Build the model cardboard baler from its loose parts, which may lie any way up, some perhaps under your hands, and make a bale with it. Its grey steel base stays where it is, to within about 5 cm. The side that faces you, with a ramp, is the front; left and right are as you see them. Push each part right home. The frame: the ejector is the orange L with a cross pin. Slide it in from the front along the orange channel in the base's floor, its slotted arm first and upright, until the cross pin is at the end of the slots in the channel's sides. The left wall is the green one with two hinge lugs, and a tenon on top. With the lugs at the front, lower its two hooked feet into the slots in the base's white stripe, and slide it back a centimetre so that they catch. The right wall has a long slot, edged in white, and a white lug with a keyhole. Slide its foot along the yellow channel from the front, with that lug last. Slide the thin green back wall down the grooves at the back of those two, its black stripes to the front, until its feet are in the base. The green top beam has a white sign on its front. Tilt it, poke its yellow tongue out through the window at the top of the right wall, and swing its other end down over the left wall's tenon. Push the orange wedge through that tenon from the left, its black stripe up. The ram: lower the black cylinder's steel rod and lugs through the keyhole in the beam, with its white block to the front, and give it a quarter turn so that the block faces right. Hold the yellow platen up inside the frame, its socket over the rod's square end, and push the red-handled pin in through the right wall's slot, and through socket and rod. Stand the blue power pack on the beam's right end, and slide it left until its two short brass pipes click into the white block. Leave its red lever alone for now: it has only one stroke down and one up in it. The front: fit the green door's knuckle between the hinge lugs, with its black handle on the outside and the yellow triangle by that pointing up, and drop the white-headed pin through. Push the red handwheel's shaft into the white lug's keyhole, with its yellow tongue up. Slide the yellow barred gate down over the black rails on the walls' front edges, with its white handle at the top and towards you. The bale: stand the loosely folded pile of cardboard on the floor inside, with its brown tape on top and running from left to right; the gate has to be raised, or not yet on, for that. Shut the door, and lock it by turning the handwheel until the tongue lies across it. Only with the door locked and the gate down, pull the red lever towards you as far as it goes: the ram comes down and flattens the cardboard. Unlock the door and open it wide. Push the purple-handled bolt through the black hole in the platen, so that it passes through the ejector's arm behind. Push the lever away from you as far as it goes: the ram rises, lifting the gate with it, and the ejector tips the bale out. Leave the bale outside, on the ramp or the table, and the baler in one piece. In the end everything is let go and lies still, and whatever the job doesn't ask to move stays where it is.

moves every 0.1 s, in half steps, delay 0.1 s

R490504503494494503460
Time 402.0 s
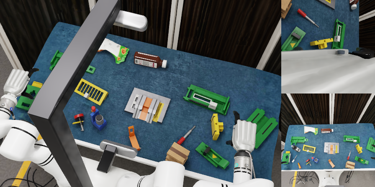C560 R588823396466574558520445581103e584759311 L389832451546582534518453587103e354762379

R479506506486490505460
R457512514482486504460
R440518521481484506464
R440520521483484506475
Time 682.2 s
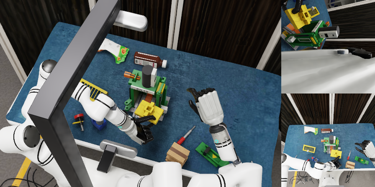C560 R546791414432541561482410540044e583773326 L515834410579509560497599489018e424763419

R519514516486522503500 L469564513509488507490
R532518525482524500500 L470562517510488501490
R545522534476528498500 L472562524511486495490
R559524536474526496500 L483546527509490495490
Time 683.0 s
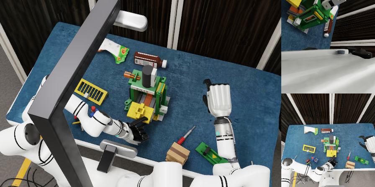C560 R562798424455559567497424565044e585763321 L508850418570500571500600500018e421779415

R550516505482516496500 L504500520
R549516492482516496500 L505498512
R558520485478520494500 L504498502
R551516487482516496500
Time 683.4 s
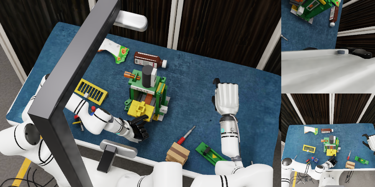C560 R573801424465569564504433574044e585757320 L509851420570500571500600500017e421778415

R546516476484516497500
R551518467482520496500
R547516466484518499500
R537512469486516499500
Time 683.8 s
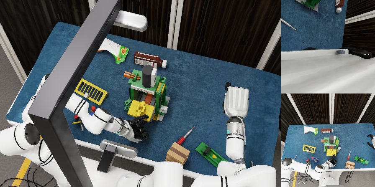C560 R583804420475576560512441580044e584750317 L509851421570500571500600500017e421778415

R529512471488514499500
R525510472490512501500
R520510476490510499500
R516510479492508499500
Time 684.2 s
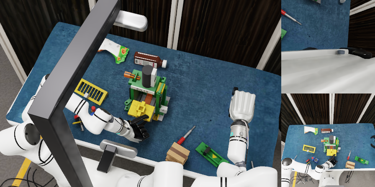C560 R588805415480580556520447582044e583746314 L509851420570500571500600500017e421778415

R509508485494504501500
R509506485494506499500
R509506485494508499500
R507506485494508501500
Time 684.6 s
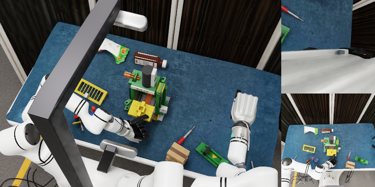C560 R591806413483582554523450583044e583744313 L509851420570500571500600500017e421778415

R510504483494506499500
R509504485494506499500
R507504491
R501504494
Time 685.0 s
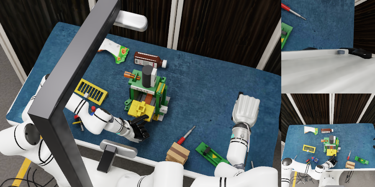C560 R592807411485584552527453584044e582742313 L509851420570500571500600500017e421778415

R500504496
R500502496
R500502496
R500504496
R500504498
R500504498
R500504496
R500504496
R500504496
R500504498
R500504498
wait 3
L502500504496496500490
L501500508492494501490
